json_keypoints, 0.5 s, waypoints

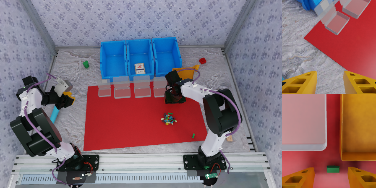R 330 -179 23, 26 3 -97, 7 -100 -1, 41. L 297 351 130, 46 -53 -71, -75 -66 1, 33. Camera -169 -5 950, 50 0 -86, -1 -100 -1
{"right": {"points": [299.1, -181.7, 138.5, 327.7, -148.4, 22.8, 331.7, -208.9, 22.3]}, "left": {"points": [241.8, 415.2, 215.3, 277.5, 333.6, 130.6, 317.4, 368.6, 130.2]}}

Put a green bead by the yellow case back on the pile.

{"right": {"points": [295.9, -184.4, 126.7, 326.0, -159.1, 10.9, 328.8, -206.3, 11.0]}, "left": {"points": [241.8, 415.1, 215.1, 277.6, 333.6, 130.5, 317.2, 368.4, 130.1]}}
